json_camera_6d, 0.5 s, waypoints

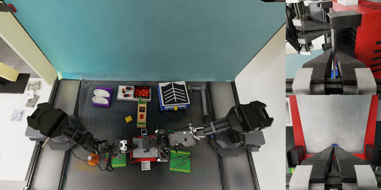R 73 283 933, -29 44 85, -4 -89 45, 0. L -42 278 914, 96 9 28, -29 43 85, 3. Camera 1034, 1 -44 -90
{"right": {"position": [0.073, 0.283, 0.933], "rotation": [-0.957, -0.093, -0.276, -0.042, -0.893, 0.447], "gripper": 0.000}, "left": {"position": [-0.042, 0.278, 0.914], "rotation": [0.042, 0.897, -0.440, -0.287, 0.433, 0.855], "gripper": 0.003}}

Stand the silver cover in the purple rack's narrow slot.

{"right": {"position": [0.106, 0.248, 0.872], "rotation": [-0.937, -0.110, -0.332, -0.054, -0.892, 0.449], "gripper": 0.000}, "left": {"position": [-0.041, 0.278, 0.914], "rotation": [0.042, 0.897, -0.440, -0.287, 0.433, 0.854], "gripper": 0.000}}
